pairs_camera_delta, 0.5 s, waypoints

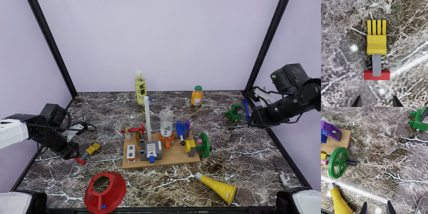R 330 57 588, -20 40 90, 96 -12 27, 22. L -354 188 674, 12 57 82, 87 33 -36, 38. Camera 653, -1 -76 -65

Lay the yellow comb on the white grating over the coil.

R: rotation rx=+0.0 ry=+0.0 rz=-0.1 grip=-1 | L: position x=+8 y=+6 z=+22 rotation rx=+4.0 ry=+3.1 rz=-2.0 grip=-1
